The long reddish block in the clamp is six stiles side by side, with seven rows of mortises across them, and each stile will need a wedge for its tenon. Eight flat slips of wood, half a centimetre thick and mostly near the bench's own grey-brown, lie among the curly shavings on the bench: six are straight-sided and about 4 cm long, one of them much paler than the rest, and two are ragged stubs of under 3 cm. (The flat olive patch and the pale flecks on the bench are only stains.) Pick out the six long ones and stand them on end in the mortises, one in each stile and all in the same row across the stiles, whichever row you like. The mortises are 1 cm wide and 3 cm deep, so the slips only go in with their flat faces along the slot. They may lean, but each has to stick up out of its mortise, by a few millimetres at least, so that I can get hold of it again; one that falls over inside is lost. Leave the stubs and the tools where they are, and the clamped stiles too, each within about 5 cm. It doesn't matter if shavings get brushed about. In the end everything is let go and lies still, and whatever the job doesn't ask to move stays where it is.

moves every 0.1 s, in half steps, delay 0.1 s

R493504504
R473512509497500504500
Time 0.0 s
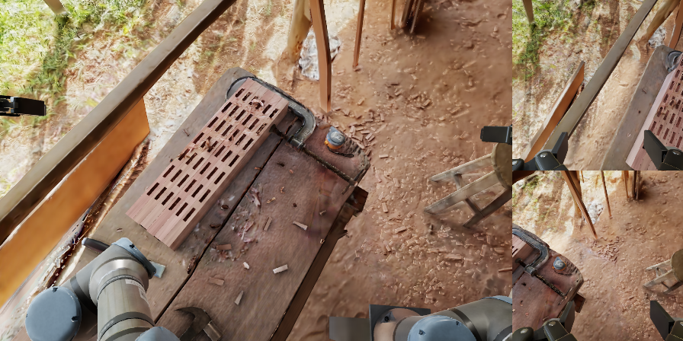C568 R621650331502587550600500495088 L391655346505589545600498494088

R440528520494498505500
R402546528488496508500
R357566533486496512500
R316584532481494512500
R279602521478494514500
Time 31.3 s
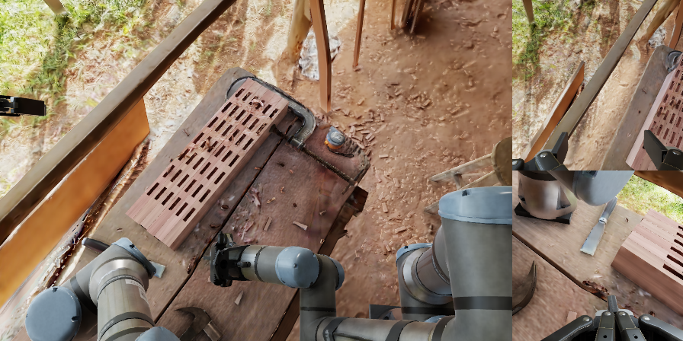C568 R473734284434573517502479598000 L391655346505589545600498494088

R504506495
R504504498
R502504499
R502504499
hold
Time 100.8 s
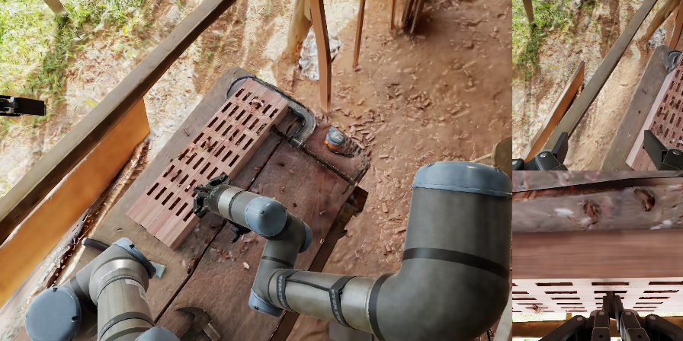C568 R465732331442570542441500419011 L391655346505589545600498494088

R502510499
R504508498
R504506498
R504506498
R502504499
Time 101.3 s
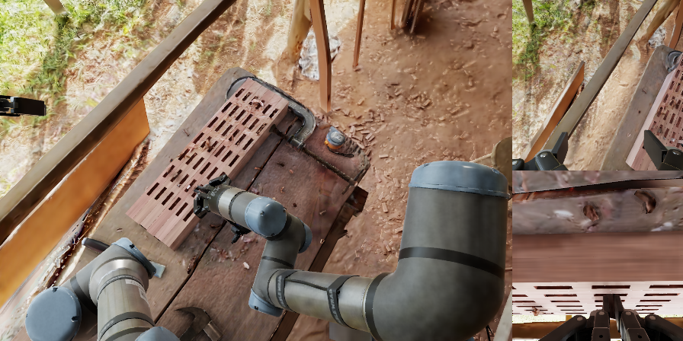C568 R465733330442570542441500419011 L391655346505589545600498494088

R502504499
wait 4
R500498500500500500520
R500498500500500500520
R500498500500500500520
R500498500500500500520
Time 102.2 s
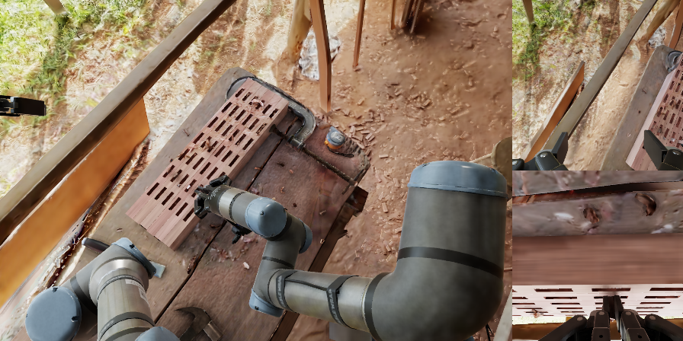C568 R466734330443571541441500419020 L391655346505589545600498494088

R500478500500500500511
R500458500
R506450499493498486500
R512448496484496474500
R521452493478494462500
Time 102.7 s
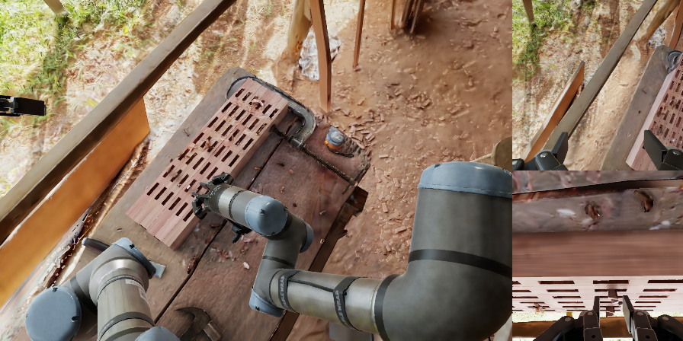C568 R466730330445573540442500419031 L391655346505589545600498494088

R530456493474494455500
R536460491472494449500
R542462490471494448500
R544464489471492448500
R545464488470492446500
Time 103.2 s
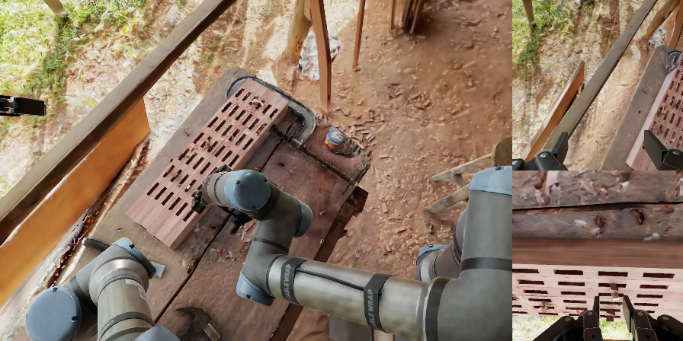C568 R471724329464589527445503417031 L391655346505589545600498494088

R545464488468492447500
R545464488468492447500
R547464487468494447500
R548466489470494446500
R536474491477494460500
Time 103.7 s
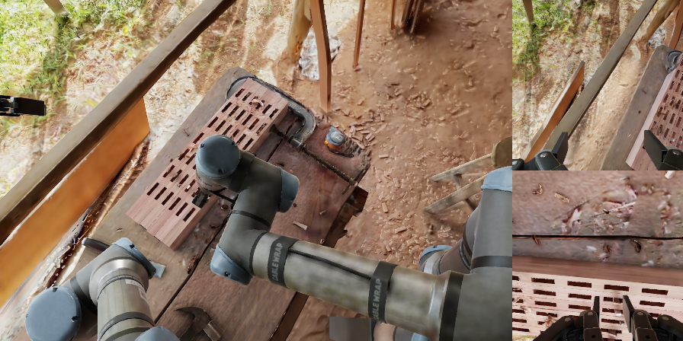C568 R478719326493599509450505414031 L391655346505589545600498494088

R524482494484496472500
R514490497490498485500
R506494499496500493500
hold
hold
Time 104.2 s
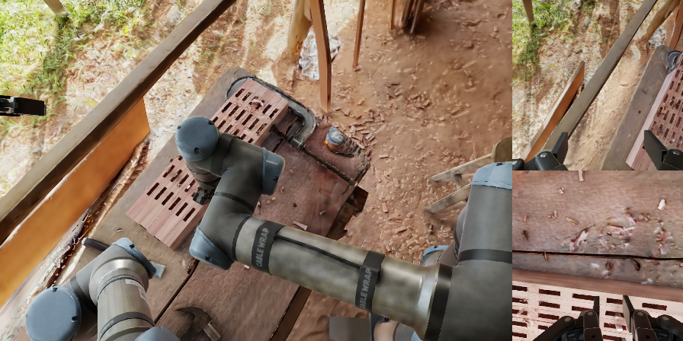C568 R481717326502600504451505413031 L391655346505589545600498494088

hold
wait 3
R521526498495498491500
R581582487485494467500
R668646468470490437500
R659636468472492440500
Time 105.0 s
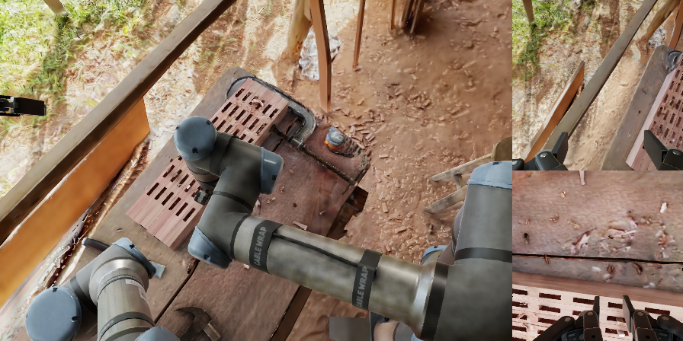C568 R488725325514599499453506412031 L391655346505589545600498494088

R725660447458488418500
R677616458465492437500
R721618440456490424500
R734600431450490420500
R691572442458492436500
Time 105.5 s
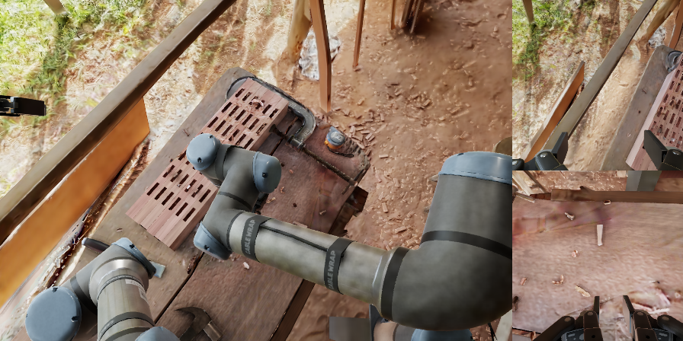C568 R516743318546587484459505409031 L391655346505589545600498494088

R660550449464494447500
R604528467475498465500
R563514479485498480500
R537508488492500488500
R519504493497500495500
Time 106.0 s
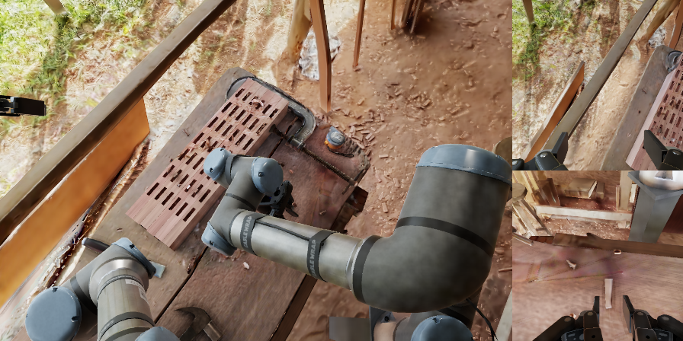C568 R534749312564572473462500408031 L391655346505589545600498494088

R512502496
R508500498
R504500498
hold
hold
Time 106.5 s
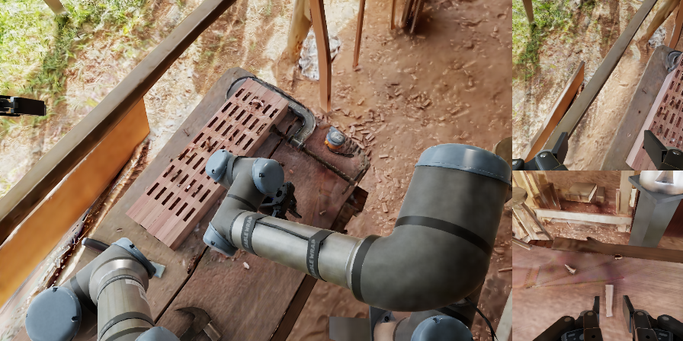C568 R536750312565571473462500408031 L391655346505589545600498494088

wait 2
R500502500
R500504500498502501500
R501506502498504501500
R503508501
R503510501500506500500
R503510501
R502510499
R502510499500504500500
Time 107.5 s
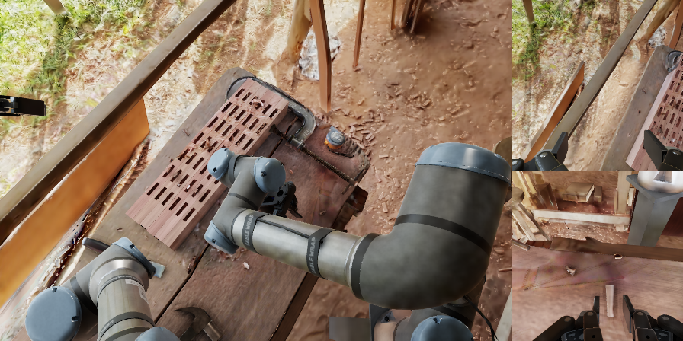C568 R536751312564571471460500409031 L391655346505589545600498494088

R502510499500506500500
R502510499
R503510501
R503510501
R502510499
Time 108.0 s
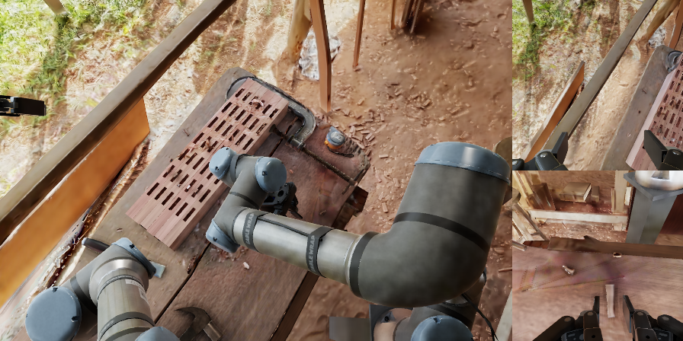C568 R537752312564571470457500410031 L391655346505589545600498494088

R502508499
R500508500
R500506500
R500506500
R500504500
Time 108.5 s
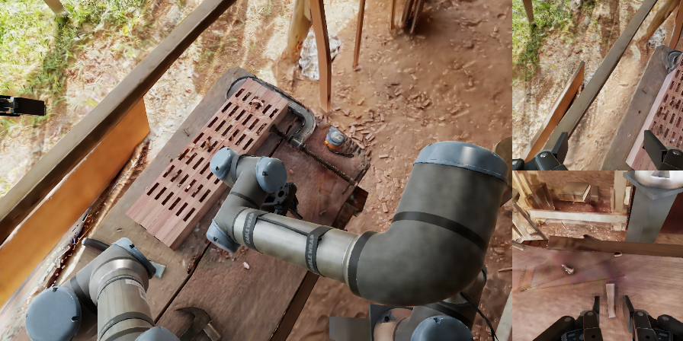C568 R537753312564571470457500410031 L391655346505589545600498494088

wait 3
R500500500499502498469
R500500500500500500469
R500500500500500500469
hold
R498498501500500500483
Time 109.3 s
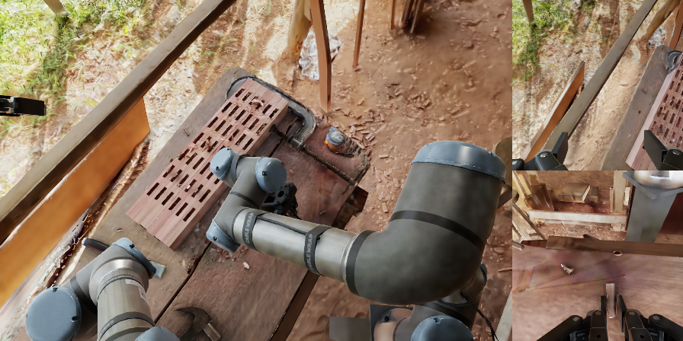C568 R537753312564571469457500410008 L391655346505589545600498494088

R498498501500500500492
R498498501500500500492
R500500500500500500492
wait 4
R500480500
R502460499
R497448499506502512492
R492440502516504526492
R486442503522504538492
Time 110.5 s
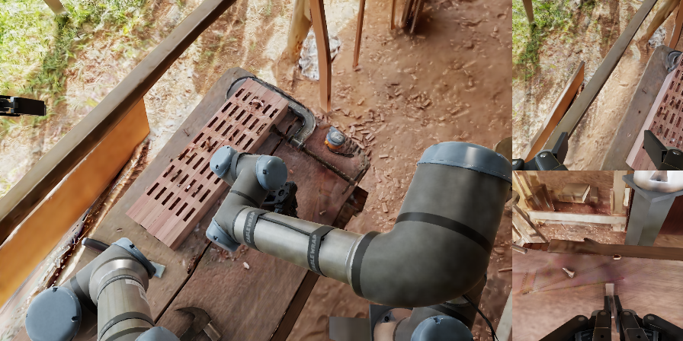C568 R536749312562573470457500410008 L391655346505589545600498494088

R482444505526506545492
R478446505529506548492
R474446507530506550492
R472446507531506552492
R470448507531506552492
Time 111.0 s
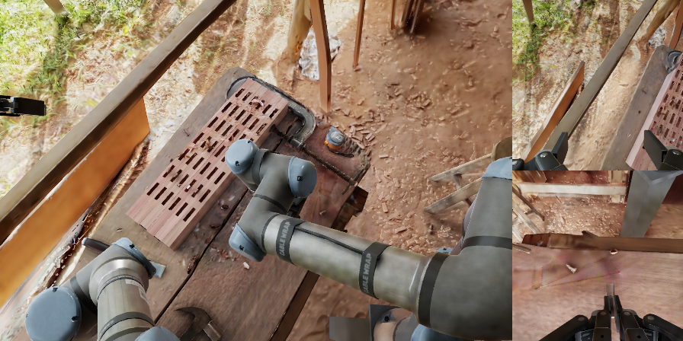C568 R533740313539590482453502412008 L391655346505589545600498494088

R470448507531506552492
R468448508531506552492
R467448506531506552492
R465448507532506553492
R466448508532504553492
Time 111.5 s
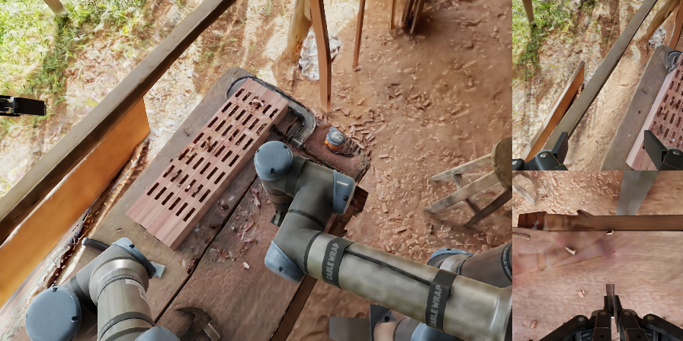C568 R528732314512599497450503414008 L391655346505589545600498494088

R466448508532504553492
R466448508531504552492
R466448508531506552492
R474460507523504540492
R481472503516504528492
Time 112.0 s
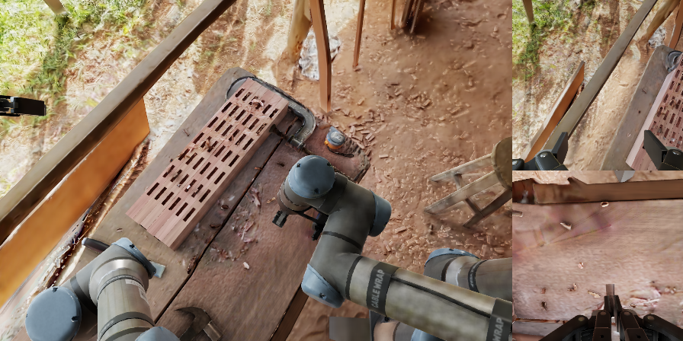C568 R523725315488599511447503415008 L391655346505589545600498494088

R489484501508502516492
R496492500504500507492
R497496499
hold
hold
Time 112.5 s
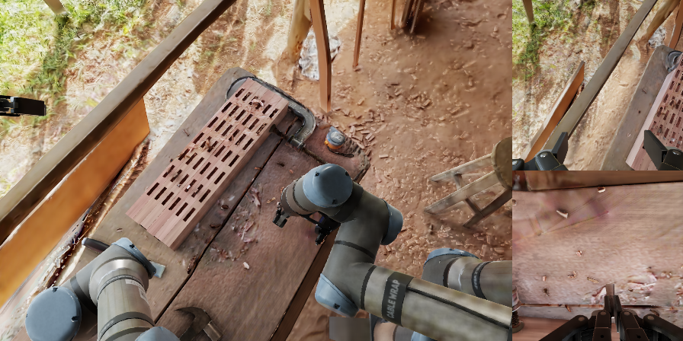C568 R522723316482597515446503416008 L391655346505589545600498494088

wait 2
R495500503501500502492
R478502509505500504492
R451506518509502509492
R421508530513502516492
R390512539518502522492
R364512545522502529492
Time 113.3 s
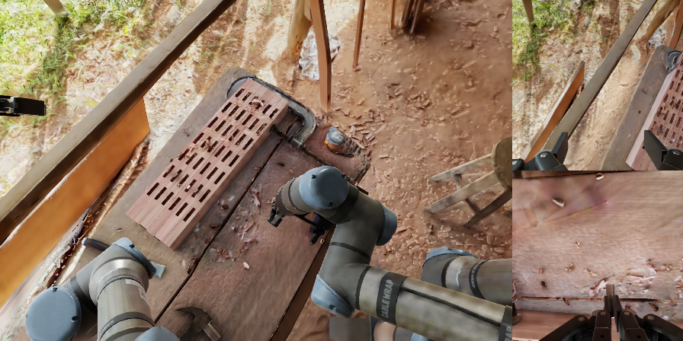C568 R515724318477596519446504416008 L391655346505589545600498494088

R345512548525504536492
R337512546527504540492
R334510540526506543492
R339510533525506544492
R350508523522506543492
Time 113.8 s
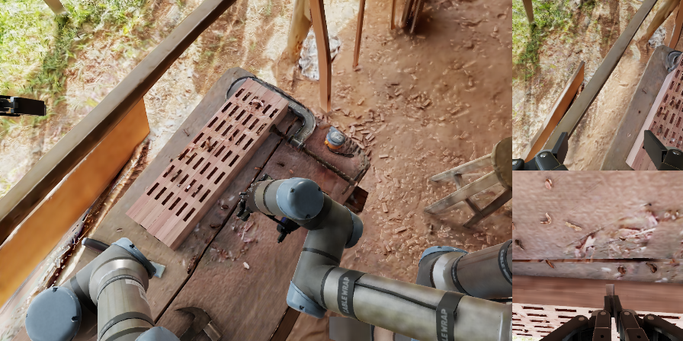C568 R489726325458585533444504418008 L391655346505589545600498494088

R365508518521506541492
R386506509517504536492
R409506506514504531492
R434504503510502524492
R458502501506502515492
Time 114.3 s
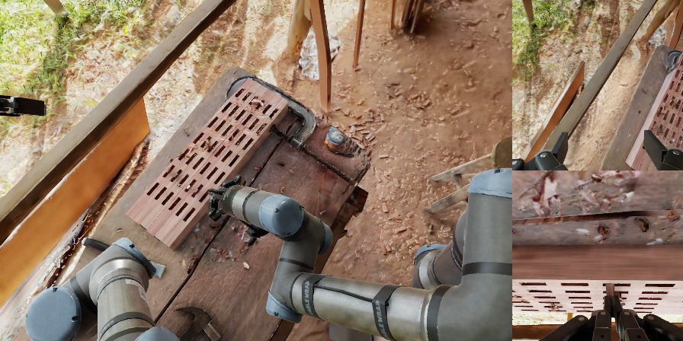C568 R473727326445573540442500419008 L391655346505589545600498494088

R476502501505502509492
R488500502
R495500503
R496500502
hold
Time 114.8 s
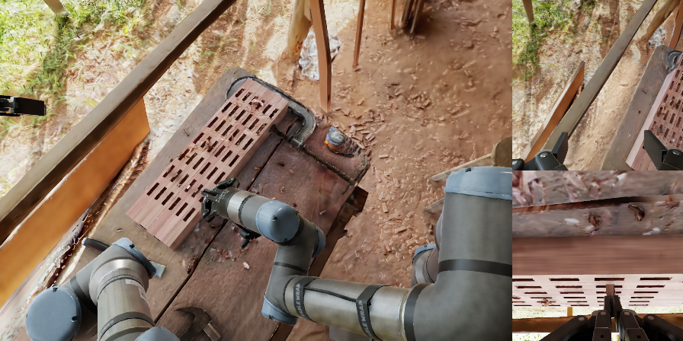C568 R471727326443571542441500419008 L391655346505589545600498494088

hold
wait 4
R502506499
R504510498
R504510498
R504510498
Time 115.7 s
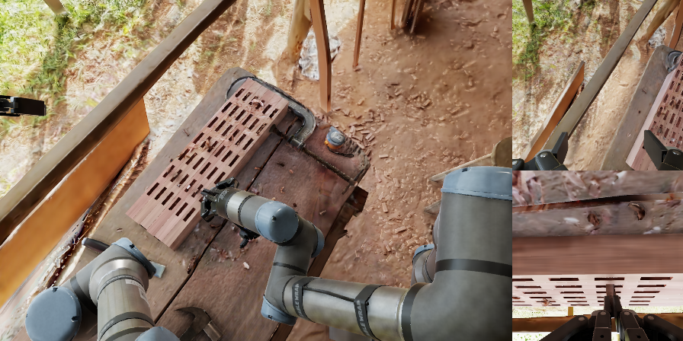C568 R471727327443570542441500419008 L391655346505589545600498494088

R504512498
R504510498
R504510498
R502510499
R502510499
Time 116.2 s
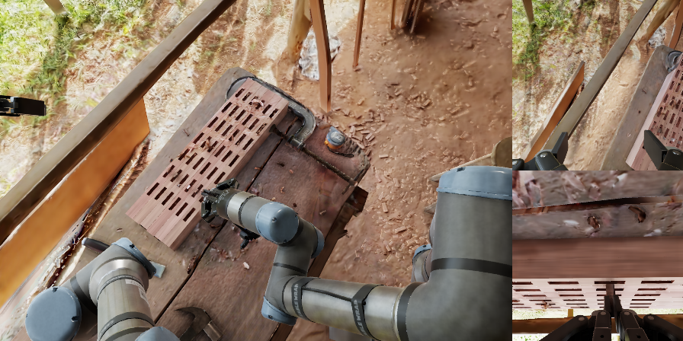C568 R471729327443570542441500419008 L391655346505589545600498494088

R502512499
R502514499
R502514499
R504514498
R504512498
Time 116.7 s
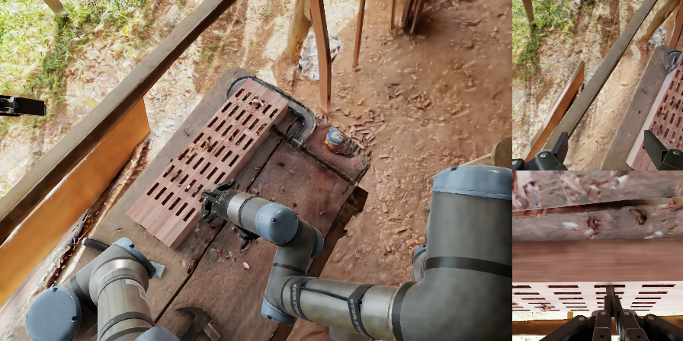C568 R471730327443570542441500419008 L391655346505589545600498494088

R504512498
R502510499
R502510499
R502510499
R502510499
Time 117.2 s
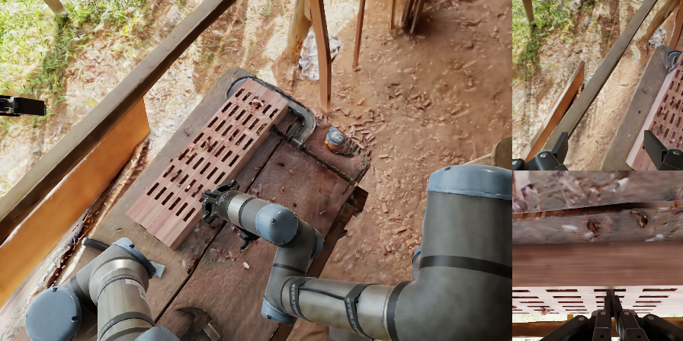C568 R471731327443570542441500419008 L391655346505589545600498494088

R502510499
R502510499
R504510498
R504510498
R504510500
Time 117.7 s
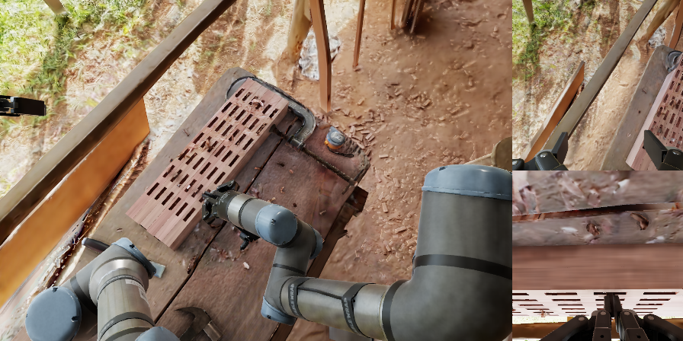C568 R471733327443570542441500419008 L391655346505589545600498494088

R503508501
R503506501
R503504501
hold
hold
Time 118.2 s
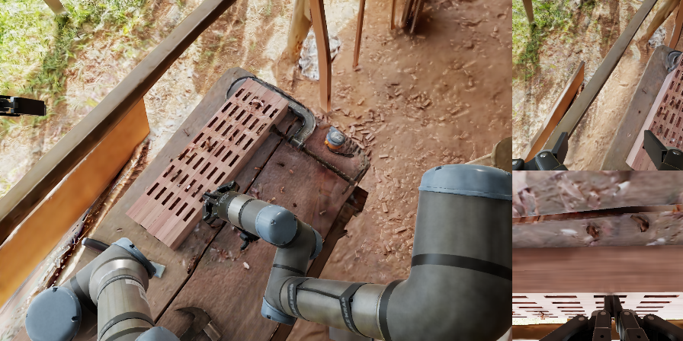C568 R471733327443570542441500419008 L391655346505589545600498494088

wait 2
R502502499500500500523
R502500499500500500523
R499500498500500500523
R499500498500500500523
R499480498500500500512
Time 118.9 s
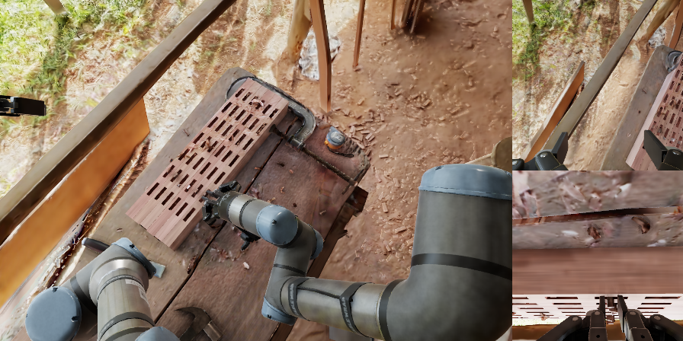C568 R471734327443571542441500419031 L391655346505589545600498494088

R499460498
R499422498
R497390499
R496366502
R498352501
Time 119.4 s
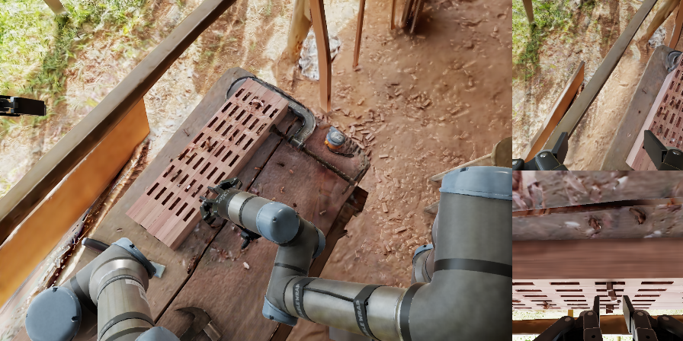C568 R471725326443571542441500419031 L391655346505589545600498494088

R498384501
R500418500
R500452500
R498474501
R498484501
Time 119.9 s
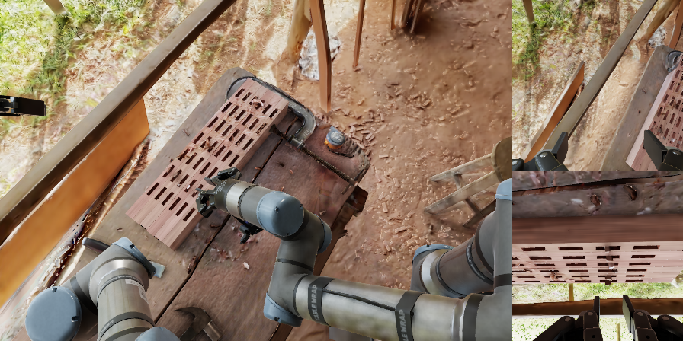C568 R472711326443571542441500419031 L391655346505589545600498494088

R498490501
R498494501
hold
hold
hold
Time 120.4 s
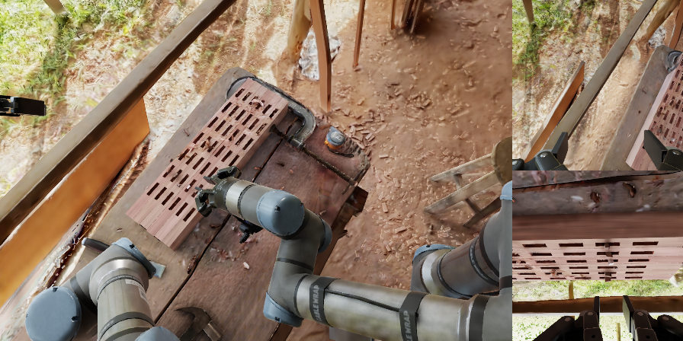C568 R471710326443571542441500419031 L391655346505589545600498494088

hold
hold
hold
hold
hold
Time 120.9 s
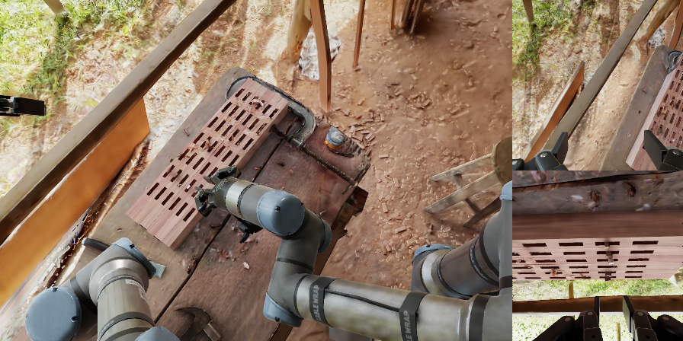C568 R471710327443570542441500419031 L391655346505589545600498494088

hold
hold
hold
hold
hold
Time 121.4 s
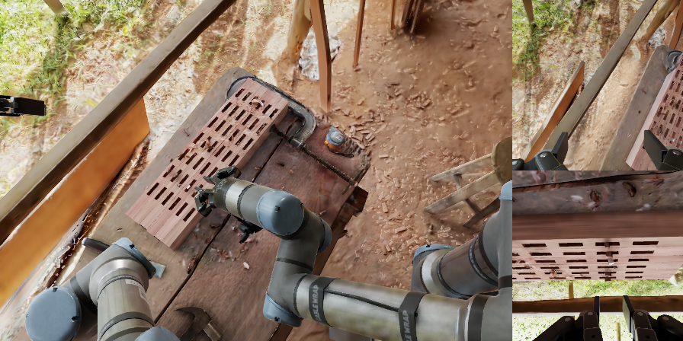C568 R471710327443571542441500419031 L391655346505589545600498494088

hold
hold
hold
hold
hold
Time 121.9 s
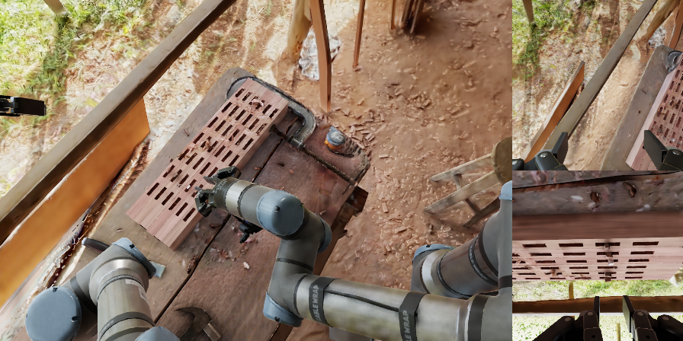C568 R471710327443571542441500419031 L391655346505589545600498494088

done
